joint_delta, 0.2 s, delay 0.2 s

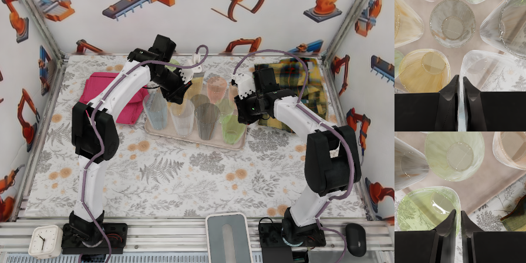R joints 14 98 68 -28 -18 -16, 377 -167 95, 41 42 -81, 60 -79 -10, 5. L joints -26 126 119 -59 25 40, 425 44 140, 14 -57 -81, -94 -32 6, 4. Camera -166 -4 960, 49 -1 -87, 0 -100 1

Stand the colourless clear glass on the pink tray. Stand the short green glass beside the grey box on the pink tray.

R500500500500500500495 L500499503496498499496
